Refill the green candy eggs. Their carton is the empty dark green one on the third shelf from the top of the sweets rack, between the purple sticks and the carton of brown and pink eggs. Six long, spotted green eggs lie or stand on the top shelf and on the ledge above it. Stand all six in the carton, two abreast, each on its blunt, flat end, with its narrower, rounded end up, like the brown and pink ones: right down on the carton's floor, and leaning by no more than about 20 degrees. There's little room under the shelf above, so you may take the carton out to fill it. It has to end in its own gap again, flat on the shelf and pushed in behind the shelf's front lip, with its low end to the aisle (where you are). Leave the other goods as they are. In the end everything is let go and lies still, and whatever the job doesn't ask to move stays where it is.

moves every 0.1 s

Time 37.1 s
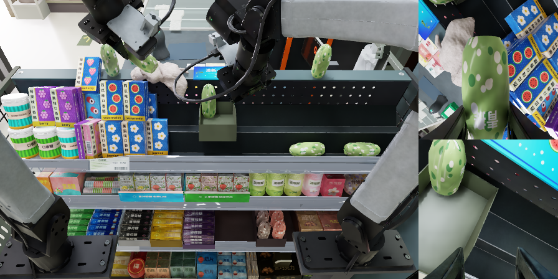C546 R522602384492592540584485552041 L460573387506594533437529428034

R536507478490473485500
R535510480490473485500
R534511481490473486500
R534513481490473486500
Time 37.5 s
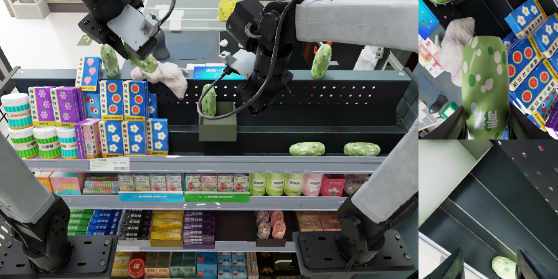C546 R531606381499595531570478568041 L460573387506594533437529428034

R533513482490473487500
R532514482490473487500
R531514483490473487500
R530515484490473487500
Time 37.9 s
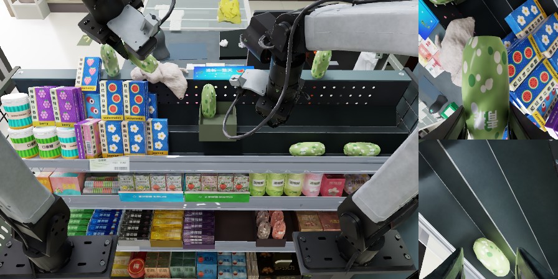C546 R542613377508597522547477585041 L460573387506594533437529428034

R531516485491473487500
R529515487492474488500
R525512489494477489500
R520508492495480491500
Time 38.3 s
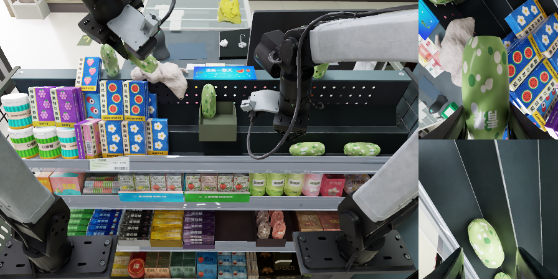C546 R550620374517597516525480595041 L460573387506594533437529428034

R513502495497485495500
R512501495497488496500
R511501495497489497500
R511502493497490496500
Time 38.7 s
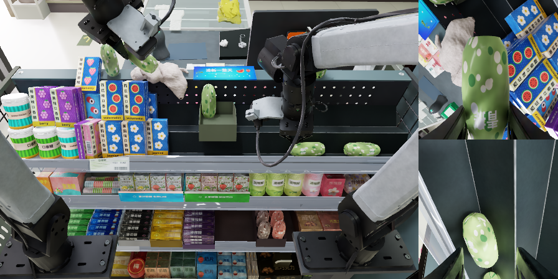C546 R552623374520597517513481597041 L460573387506594533437529428034

R511502493497491497500
R510501493497492497500
R510501494497492497500
R510501493497492497500
